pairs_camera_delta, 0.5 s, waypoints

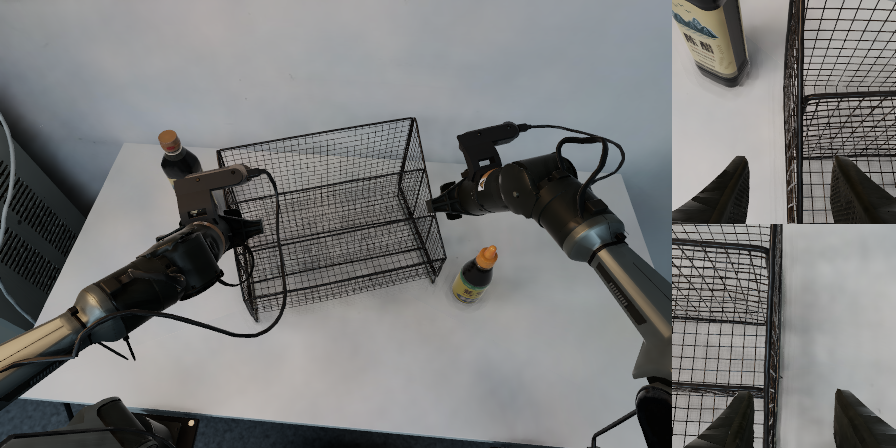R 192 -41 699, -15 3 99, 96 -24 15, 35. L -181 1 670, -10 -18 98, 98 -17 7, 34. Camera 789, 0 -53 -85

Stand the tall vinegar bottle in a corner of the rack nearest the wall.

R: position x=+81 y=+91 z=-47 rotation rx=+9.8 ry=-14.7 rz=-13.3 grip=+41 | L: position x=-95 y=-84 z=+23 rotation rx=+28.7 ry=+3.4 rz=+9.5 grip=+41
